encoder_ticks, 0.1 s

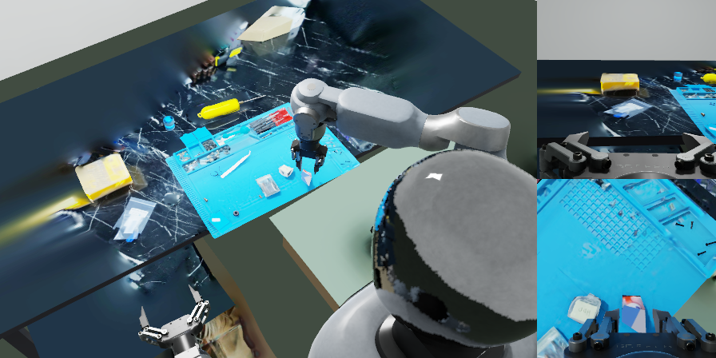R joints 5 49 -41 74 155 -9 86, 560 -283 34, 5 -8 -100, -77 -64 1, 37. L joints 98 -82 -35 -129 -9 15 6, 418 207 113, 95 -14 -28, -14 -99 2, 103. Camera -57 269 1128, 48 -33 -81, -56 -83 0
2104,2603,1578,2894,3806,1946,3021,37,3167,1116,1655,584,1942,2223,2117,103

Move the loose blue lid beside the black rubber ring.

2135,2592,1564,2910,3829,1954,3032,38,3167,1116,1655,584,1942,2223,2117,103
